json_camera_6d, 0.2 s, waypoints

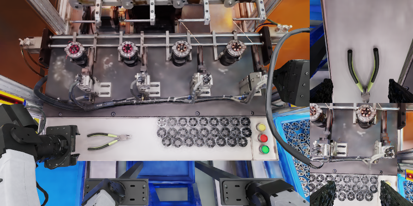R 254 -50 332, 0 -27 96, 100 -2 0, 49. L -239 126 529, 7 19 98, -6 -98 19, 59. Camera 636, -2 -23 -97
{"right": {"position": [0.254, -0.050, 0.332], "rotation": [-0.019, -0.963, -0.267, 1.000, -0.019, -0.002], "gripper": 0.049}, "left": {"position": [-0.239, 0.126, 0.529], "rotation": [-0.996, 0.074, 0.058, -0.062, -0.979, 0.192], "gripper": 0.059}}

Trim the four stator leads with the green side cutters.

{"right": {"position": [0.254, -0.050, 0.333], "rotation": [-0.017, -0.963, -0.268, 1.000, -0.018, -0.002], "gripper": 0.050}, "left": {"position": [-0.227, 0.131, 0.496], "rotation": [-0.991, 0.087, 0.102, -0.060, -0.967, 0.247], "gripper": 0.060}}
